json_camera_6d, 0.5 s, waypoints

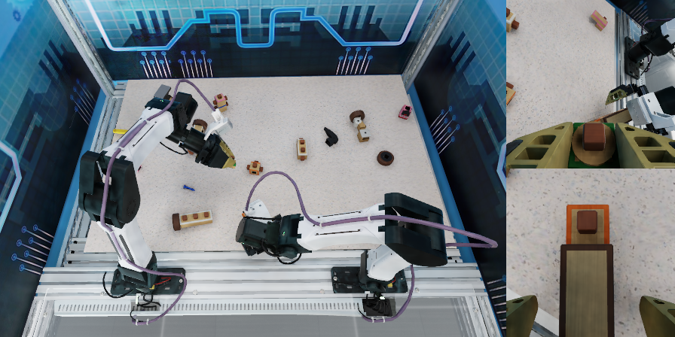R 19 182 910, -24 6 97, 86 -44 24, 76. L -61 -24 865, 84 45 30, 9 43 -90, 30. Camera 933, -2 -49 -87
{"right": {"position": [0.019, 0.182, 0.910], "rotation": [-0.440, -0.896, -0.056, 0.864, -0.440, 0.244], "gripper": 0.076}, "left": {"position": [-0.061, -0.024, 0.865], "rotation": [0.528, -0.787, -0.320, 0.090, 0.426, -0.900], "gripper": 0.030}}

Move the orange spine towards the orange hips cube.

{"right": {"position": [0.016, 0.185, 0.925], "rotation": [-0.445, -0.894, -0.051, 0.863, -0.443, 0.243], "gripper": 0.076}, "left": {"position": [-0.061, -0.024, 0.866], "rotation": [0.528, -0.787, -0.320, 0.090, 0.426, -0.900], "gripper": 0.018}}
